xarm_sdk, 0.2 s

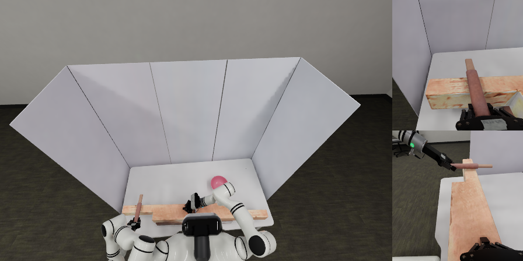R 281 94 157, 1 72 -70, 100 -2 0, 0. L 224 428 159, 78 -3 -62, -3 -100 0, 30. Camera -77 34 1421, 66 -4 -75, -5 -100 1
right.set_servo_cartesian([281.1, 93.7, 157.2, -179.7, -45.9, 88.5])
right.set_gripper_position(0)
left.set_servo_cartesian([224.0, 427.7, 159.3, 179.6, -51.7, -1.3])
left.set_gripper_position(397)

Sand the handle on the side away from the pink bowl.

right.set_servo_cartesian([280.9, 90.8, 154.3, -179.8, -45.2, 88.5])
left.set_servo_cartesian([222.1, 444.3, 159.2, 180.1, -51.4, -1.6])
left.set_gripper_position(0)
